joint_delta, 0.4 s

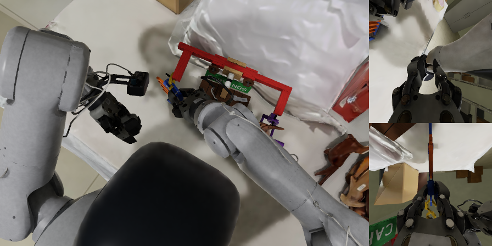R joints -11 -71 8 -102 161 -9 -52, 379 153 190, 20 67 -71, -96 29 0, 16. L joints -61 -89 118 -127 21 -57 75, 222 180 246, -15 -82 -56, -67 -34 67, 15. Camera 122 -30 1221, 19 12 -97, 54 -84 0

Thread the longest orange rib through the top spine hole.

R500499500501500502500522 L500500500500500500500501
